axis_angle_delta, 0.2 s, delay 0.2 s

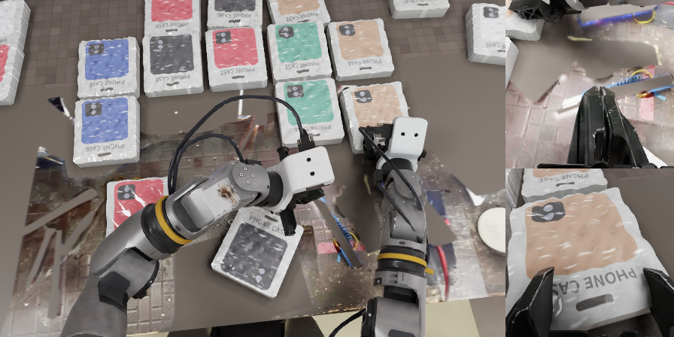R 445 -244 23, 89 -6 -46, -7 -100 0, 62. L 300 -107 89, 19 -73 -66, -96 -27 1, 0. Camera 101 -14 680, 37 2 -93, 4 -100 0

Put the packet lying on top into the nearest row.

right position: 1.5 1.6 -1.5; rotation: 0.17 0.94 0.29 3.2; gripper: 6.4
left position: 0.0 0.0 0.0; rotation: -0.53 0.79 -0.31 0.1
